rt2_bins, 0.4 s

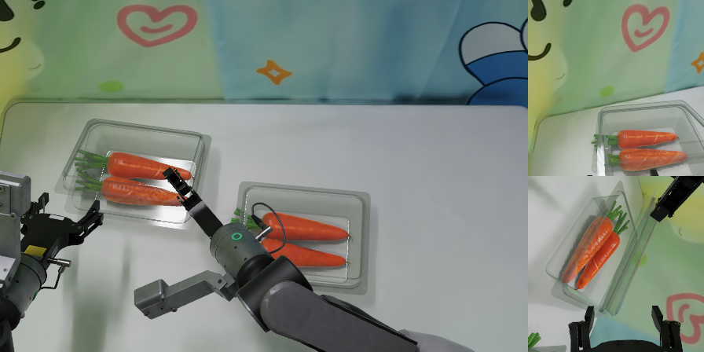R 473 164 146, 73 45 -52, 41 33 85, 70. L 463 332 153, 78 -19 -59, -26 -97 -3, 70. Camera 174 66 988, 35 -3 -94, -8 -100 0

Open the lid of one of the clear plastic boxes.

0 139 118 143 179 152 116 0 128 128 128 128 128 128 0
